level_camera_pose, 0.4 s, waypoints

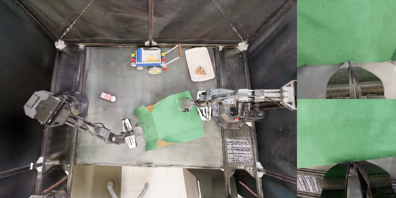R 284 900 124, 11 97 -19, 0 20 98, 0. L -50 971 25, 60 78 18, 28 0 -96, 0. Camera 987, -1 98 21, 100 1 0
R571725281511597481500520598000 L488743256560578518528500404000

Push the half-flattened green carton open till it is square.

R569726280511597480501520598000 L485744257560578518528500404000
